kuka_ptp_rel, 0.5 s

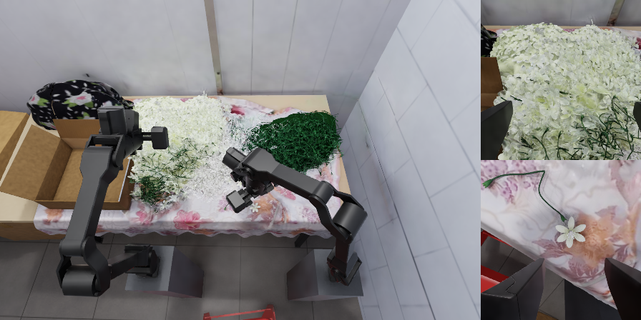R joints 52 107 88 -71 0 16, 214 -38 111, 0 0 -100, 59 -81 0, 42. L joints -1 70 73 -44 0 -1, 354 304 290, 76 -2 -65, -1 -100 1, 86. Camera -111 -16 955, 49 3 -87, 2 -100 -2

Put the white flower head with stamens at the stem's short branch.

END
